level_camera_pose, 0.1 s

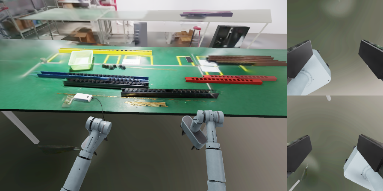R 274 736 429, 12 97 21, 42 14 -90, 88. L -251 758 406, -12 97 20, 47 -12 87, 88. Base. Camera 871, 1 66 75, 100 -1 0
R568684357512597521542514410088 L437689351488597520547488587088 B500500500

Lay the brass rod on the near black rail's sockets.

R567681356512598515530510405088 L441687351490598514537491593088
